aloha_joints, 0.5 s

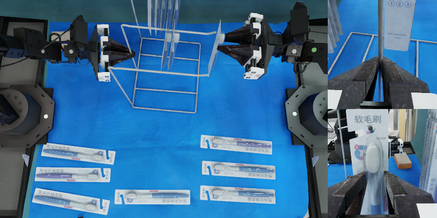R joints -36 -18 61 -40 -55 29, 127 -117 246, 9 100 5, 100 -8 -2, 18. L joints 42 0 60 45 -57 -20, 153 113 135, 7 -98 -17, -100 -7 -2, 2. Camera -162 28 768, 24 -1 -97, 0 -100 1
[0.725, 0.004, 1.053, 0.789, -0.998, -0.345, 0.03, -0.633, -0.315, 1.069, -0.695, -0.953, 0.502, 0.29]

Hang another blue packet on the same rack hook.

[0.725, 0.004, 1.053, 0.789, -0.998, -0.345, 0.00, -0.598, -0.265, 1.042, -0.645, -0.960, 0.461, 0.08]
